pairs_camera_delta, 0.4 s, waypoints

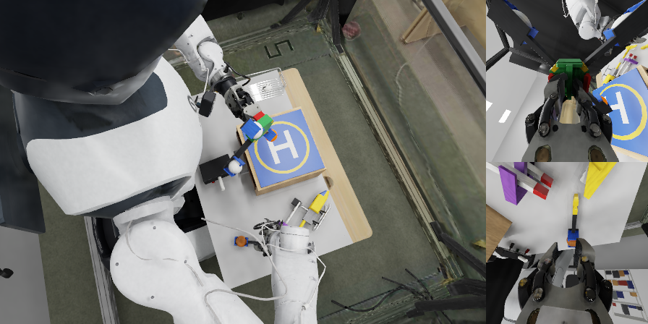R 65 270 947, -27 19 94, -9 97 -22, 32. L 29 -114 764, 55 79 -28, -28 49 83, 10. Camera 1072, 0 -27 -96

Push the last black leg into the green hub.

R: position x=-5 y=+19 z=+17 rotation rx=-2.5 ry=+2.5 rz=-1.9 grip=+1 | L: grip=-10
